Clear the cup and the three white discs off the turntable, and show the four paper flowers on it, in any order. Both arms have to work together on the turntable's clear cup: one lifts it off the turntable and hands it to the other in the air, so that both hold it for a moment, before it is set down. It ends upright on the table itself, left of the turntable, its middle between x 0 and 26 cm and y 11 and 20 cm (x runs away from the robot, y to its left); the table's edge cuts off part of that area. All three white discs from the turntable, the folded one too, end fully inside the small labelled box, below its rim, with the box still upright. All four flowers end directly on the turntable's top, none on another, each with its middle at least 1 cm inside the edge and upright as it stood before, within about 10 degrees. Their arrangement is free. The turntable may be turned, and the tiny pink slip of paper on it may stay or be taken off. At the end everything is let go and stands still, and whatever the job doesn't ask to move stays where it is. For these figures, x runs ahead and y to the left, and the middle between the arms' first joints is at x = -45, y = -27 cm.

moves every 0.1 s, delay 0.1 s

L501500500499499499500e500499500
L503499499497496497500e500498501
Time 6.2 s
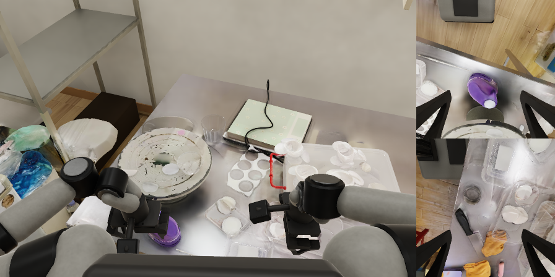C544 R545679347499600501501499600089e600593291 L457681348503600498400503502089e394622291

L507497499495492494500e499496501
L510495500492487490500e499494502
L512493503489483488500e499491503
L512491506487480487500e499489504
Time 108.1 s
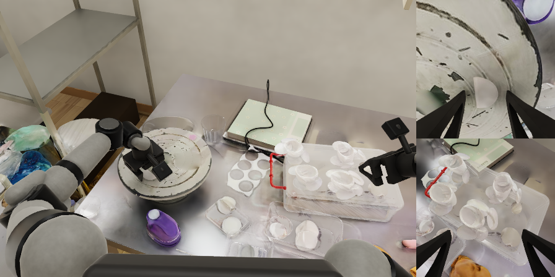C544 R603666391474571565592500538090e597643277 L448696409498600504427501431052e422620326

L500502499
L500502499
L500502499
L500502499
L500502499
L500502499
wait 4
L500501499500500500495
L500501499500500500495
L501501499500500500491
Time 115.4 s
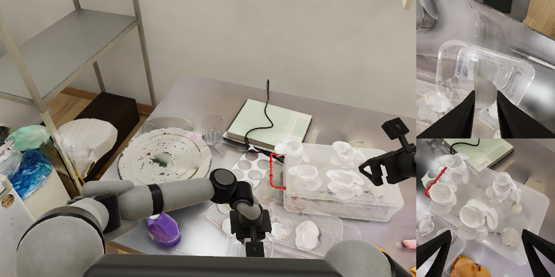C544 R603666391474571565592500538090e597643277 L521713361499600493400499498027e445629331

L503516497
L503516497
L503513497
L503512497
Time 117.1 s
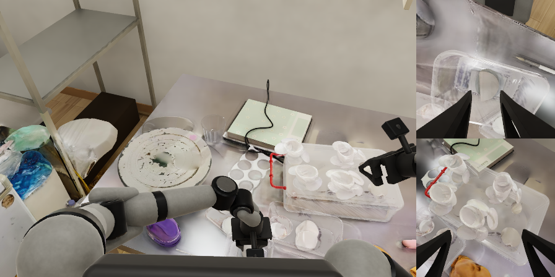C544 R603666391474571565592500538090e597643277 L523716359501600491400501498036e446631330

L497485502501500501540
L497485502501499501540
L498484502500499501540
L498484501500500501521
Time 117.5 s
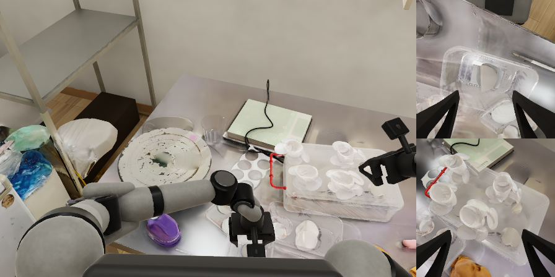C544 R603666391474571565592500538090e597643277 L523711359501600491400500498080e445628331

L498484502500500500509
L498490502
L497496502
L497499501
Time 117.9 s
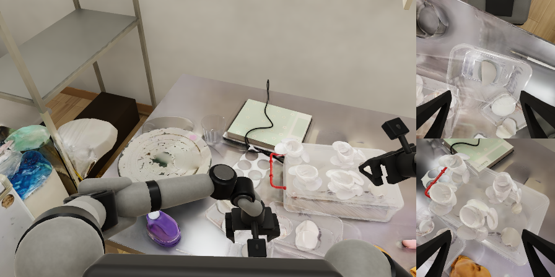C544 R603666391474571565592500538090e597643277 L523707359501600491400501498088e444627331

L498499500
L498499500
L498499500
L498499500
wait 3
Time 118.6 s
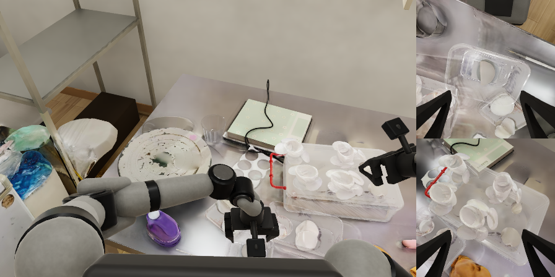C544 R603666391474571565592500538090e597643277 L522707359501600491400501498088e443626331

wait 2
L505499500500498499500e501501500
L520495501499494493500e504504500
L540489502496488485500e508509500
L561480506495482477500e513513500
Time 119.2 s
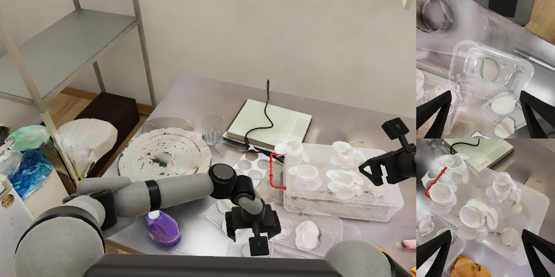C544 R603666391474571565592500538090e597643277 L528704361510599490401509488088e445628331

L572474510493477472500e517517499
L575467517491473469500e520520498
L573459528490468467500e522521497
L563457538488463468500e524522495
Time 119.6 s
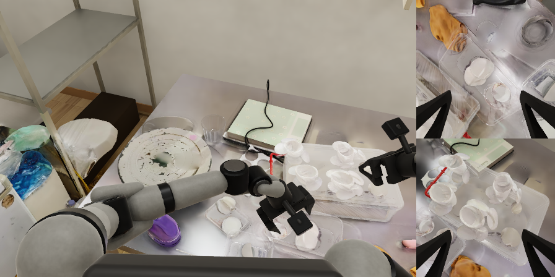C544 R603666391474571565592500538090e597643277 L558689368555583492425544450088e451634330

L550459545486460469500e525522494
L535464550484459472500e526521493
L518475550483459476500e526520492
L504486547481459481500e525518491
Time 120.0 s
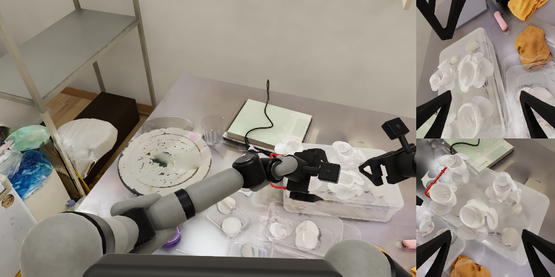C544 R603666391474571565592500538090e597643277 L573673389581556519488546412088e461641328

L494499539479462486500e525516491
L488508530480466490500e523514491
L486516519480471493500e521512491
L486520510481476495500e518510492
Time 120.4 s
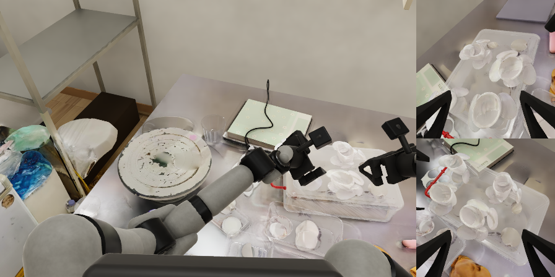C544 R603666391474571565592500538090e597643277 L568674403573554543539518410088e469647324

L487519504484481498500e515507493
L491516499488487499500e511505495
L496510498493492499500e507503496
L498507499497496500500e504502498
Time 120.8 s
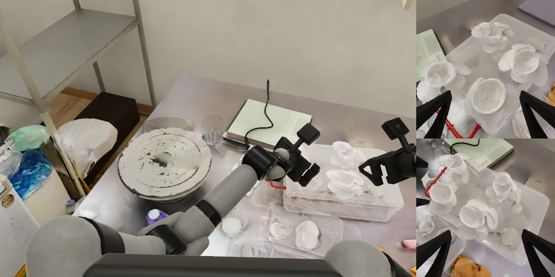C544 R603666391474571565592500538090e597643277 L564679404565560547557503418088e473649322

L499504500
L499503501
L499503501
L499503500
L500503500
L500502500
L500503500
L499503500
L499503500
L499503500
L499503500
L499503500
hold
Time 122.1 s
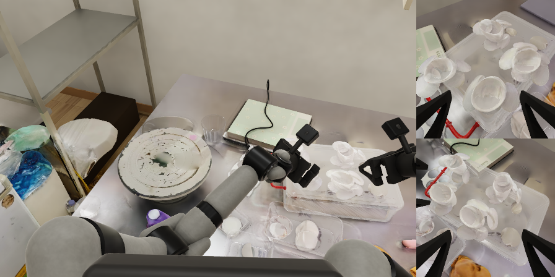C544 R603666391474571565592500538090e597643277 L564680404564561547558502418088e474649322

hold
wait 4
L503505501
L506511502
L507513502
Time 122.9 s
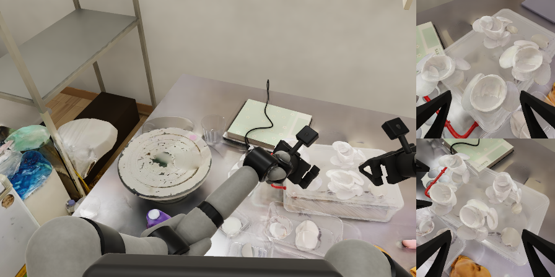C544 R603666391474571565592500538090e597643277 L564683404564562546558501419088e475649322

L507511503
L507509503
L506510502
L506510503
